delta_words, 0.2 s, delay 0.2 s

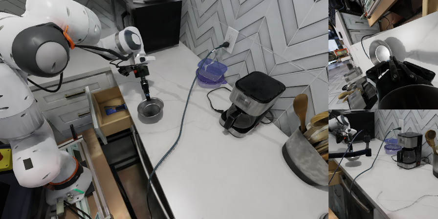R -83 583 568, 23 74 -63, -11 66 74, 3. Camera 651, 0 76 65, 100 0 0

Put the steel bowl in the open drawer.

R left 116 down 6 away 107 tipaway 2 ccw 2 tipright 5 close 3
